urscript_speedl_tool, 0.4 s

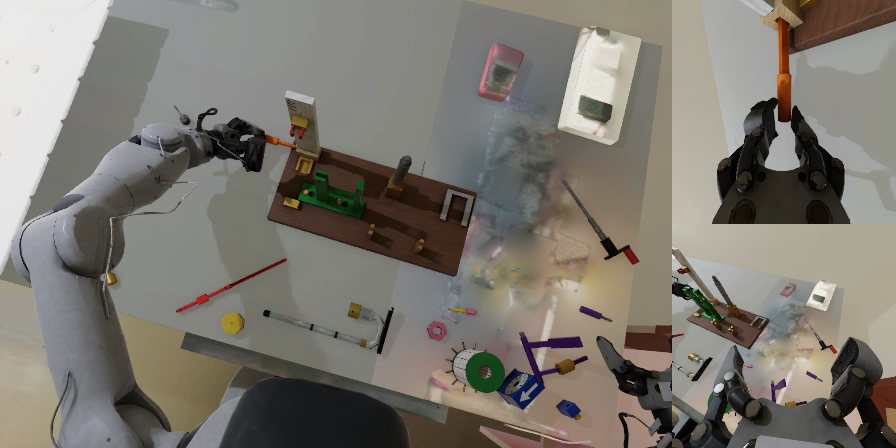R 465 711 -10, -12 26 96, 99 -2 13, 121. L -186 998 430, 65 63 43, -22 69 -69, 17. Camera 1031, 0 98 21, 100 0 0

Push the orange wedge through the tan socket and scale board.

speedl(in_tool([0.000, 0.000, 0.000, 0.00, 0.00, 0.00]), a=5) # right
rq_move(0) # right
speedl(in_tool([0.011, 0.001, 0.006, 0.00, 0.00, 0.00]), a=5) # left
rq_move(255) # left
